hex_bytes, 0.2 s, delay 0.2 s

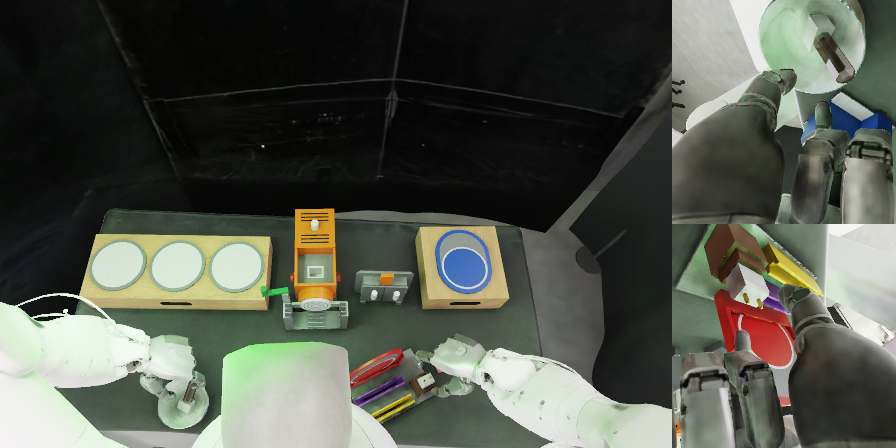R 232 1101 211, -23 97 -11, 43 0 -90, 48, tips -52 -67 200, -50 -126 200, -26 -78 97, -6 -80 91, 13 -87 80. L -310 1100 184, -6 97 -24, 86 17 48, 34, tips -47 75 196, -46 117 196, -25 78 97, -4 81 92, 15 85 82. Camera 1220, 2 88 48, 100 -2 0

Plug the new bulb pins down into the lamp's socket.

8257FE8898007FA7E78258008008008008008008008008008008008008008008008008008008008008009F4800800800800800800800800800800800800800800800
